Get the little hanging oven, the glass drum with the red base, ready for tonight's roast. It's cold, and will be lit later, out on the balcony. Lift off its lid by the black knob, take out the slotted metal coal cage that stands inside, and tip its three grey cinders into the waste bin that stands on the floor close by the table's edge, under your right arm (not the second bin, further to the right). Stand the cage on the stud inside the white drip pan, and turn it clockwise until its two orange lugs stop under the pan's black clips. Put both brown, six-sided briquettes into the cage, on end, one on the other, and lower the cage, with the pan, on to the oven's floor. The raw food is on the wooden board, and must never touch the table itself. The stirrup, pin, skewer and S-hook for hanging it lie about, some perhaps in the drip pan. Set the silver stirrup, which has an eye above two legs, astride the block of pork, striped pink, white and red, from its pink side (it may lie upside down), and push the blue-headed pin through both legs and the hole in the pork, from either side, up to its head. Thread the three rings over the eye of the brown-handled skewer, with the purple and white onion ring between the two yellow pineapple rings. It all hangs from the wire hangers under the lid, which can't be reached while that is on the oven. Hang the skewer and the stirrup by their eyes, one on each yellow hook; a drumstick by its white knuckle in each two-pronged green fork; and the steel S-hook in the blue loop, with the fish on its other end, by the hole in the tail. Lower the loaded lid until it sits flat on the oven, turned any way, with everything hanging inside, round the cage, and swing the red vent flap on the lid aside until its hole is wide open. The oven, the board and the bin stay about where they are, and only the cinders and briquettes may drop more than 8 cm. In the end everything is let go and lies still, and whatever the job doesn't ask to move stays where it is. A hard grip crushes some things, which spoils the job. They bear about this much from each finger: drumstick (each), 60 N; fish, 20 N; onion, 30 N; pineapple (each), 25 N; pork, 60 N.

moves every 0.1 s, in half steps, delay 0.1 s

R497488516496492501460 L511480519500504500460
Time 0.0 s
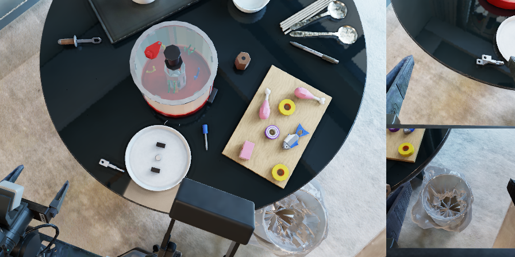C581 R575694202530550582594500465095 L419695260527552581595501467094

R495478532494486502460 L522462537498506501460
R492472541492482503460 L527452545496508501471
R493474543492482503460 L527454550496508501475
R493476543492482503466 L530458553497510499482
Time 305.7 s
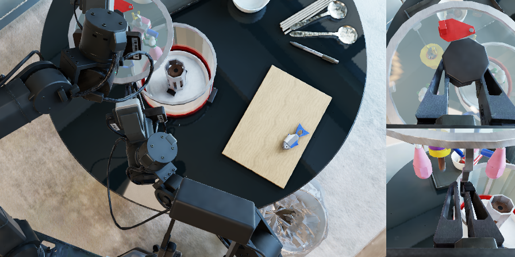C581 R466680307482517597598499518006 L463660330504562579600501495026

R496506512
R501504515
R503504514
R503508508
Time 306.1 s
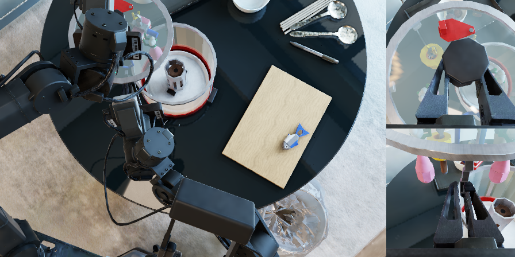C581 R466679309482518597598500518006 L463660330504562579600501495026

R501510504
R500510500
R500510500
R500508500
R501508502
R500506500
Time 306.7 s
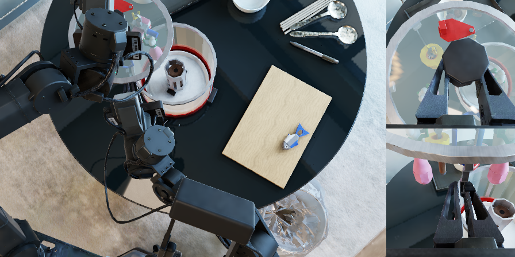C581 R466680309483518597598499518006 L463660330504562579600501495026

hold
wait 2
R499496498
R500496494
R498500501
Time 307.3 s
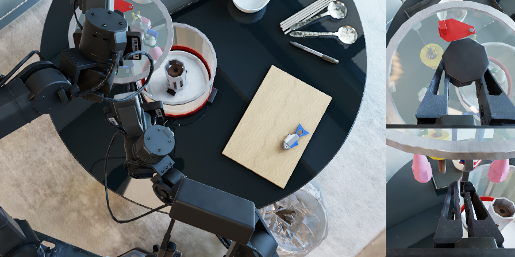C581 R466680309483518597598499518006 L463660330504562579600501495026

R500506511
R501502515
R499502515
R496504512
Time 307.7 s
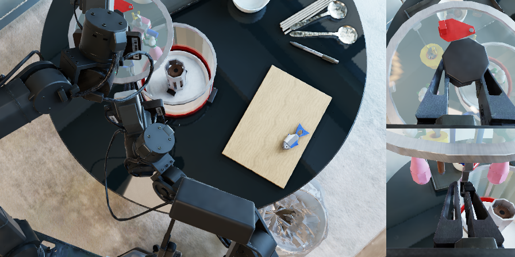C581 R466681311483519597598499517006 L463660330504562579600501495026

R496502512
R497504510
R499508509
R498512505
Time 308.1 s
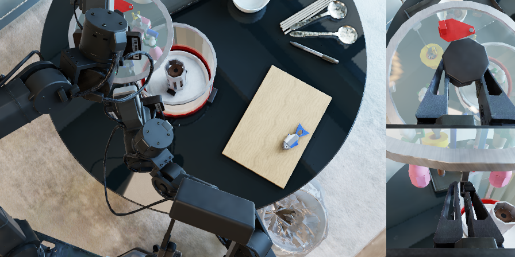C581 R466681312483518597598499517006 L463660330504562579600501495026

R498516505
R498514505
R498512507
R500508504
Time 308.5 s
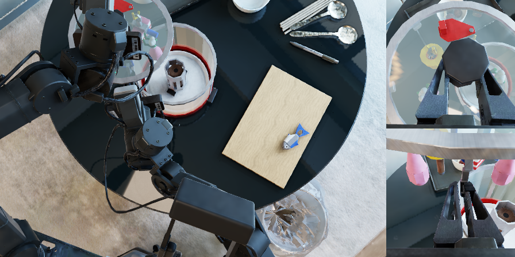C581 R465684313483518597598499518006 L463660330504562579600501495026

hold
hold
hold
R500502500499500498514
R500502500499500498513
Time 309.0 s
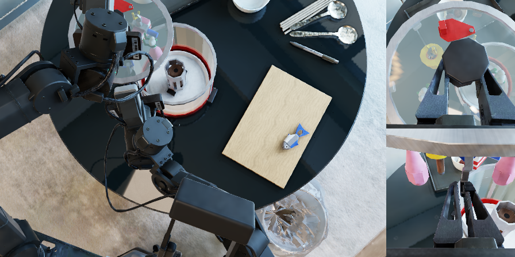C581 R465684313483518597598499518008 L463660330504562579600501495026

R500502500499500498510
hold
hold
hold
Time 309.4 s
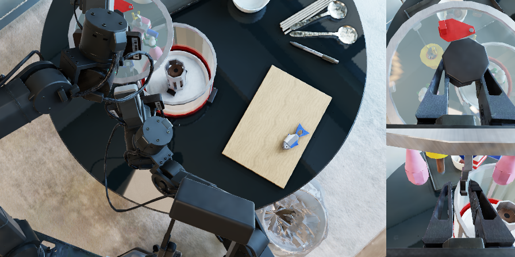C581 R465684314483519597598499518017 L463660330504562579600501495026

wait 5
R502496470
R506494440
R503496445
R507492444499500503500
R519500437
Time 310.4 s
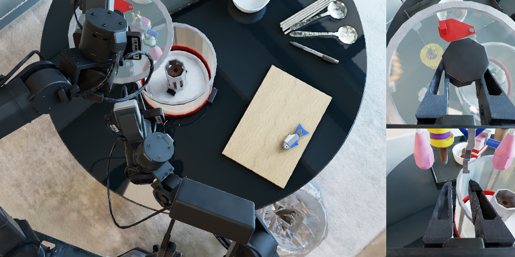C581 R466684304483519597598499518017 L463660330504562579600501495026

R517500453
R531514474486506503500
R555524488477514508500
R562518494479514508500
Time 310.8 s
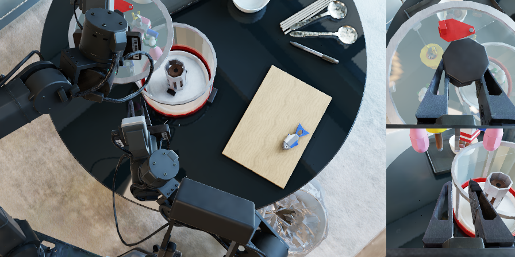C581 R472687297486526596599503513017 L463660330504562579600501495026

R566522495479514506506 L501482497500492500490
R567530490475516507506 L501462497500486500490
R555524493481512505500 L508464499499490498490
R557522492481512505500 L509464501499490498490
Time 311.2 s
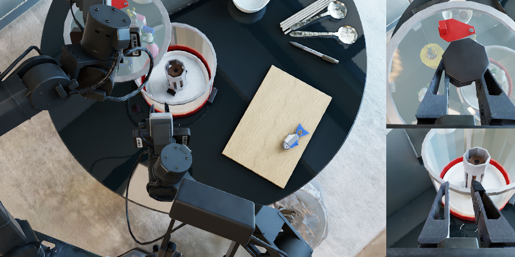C581 R483692296494540592600509503023 L463654330498561579600500502026

R564526489477516508500 L506464500498486501490
R559522491481514505500 L508470499498490501490
R559520493481514505506 L508484499
R564526489477514506506 L504500499
